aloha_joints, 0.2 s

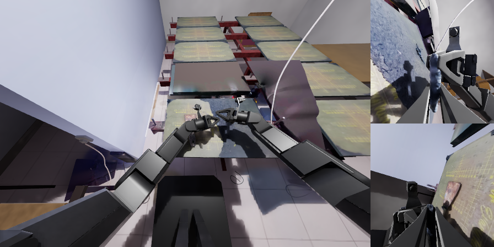R joints -18 34 36 -71 -108 31 44, 554 -152 116, 37 92 -13, 32 -26 -91, 12. L joints 15 0 -36 73 75 -12 -34, 518 -143 102, 33 -93 -15, -33 -26 91, 13. Torso joints 16. Base. Camera 217 23 573, 52 1 -86, -1 -100 -2
[0.259, 0.001, -0.635, 1.268, 1.305, -0.207, -0.595, 0.13, -0.315, 0.602, 0.622, -1.234, -1.878, 0.536, 0.766, 0.12, 0.016, 0.000, 0.000, 0.000]

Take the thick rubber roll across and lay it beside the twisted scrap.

[0.259, 0.001, -0.635, 1.270, 1.304, -0.203, -0.596, 0.08, -0.315, 0.602, 0.622, -1.234, -1.878, 0.537, 0.764, 0.06, 0.016, 0.000, 0.000, 0.000]
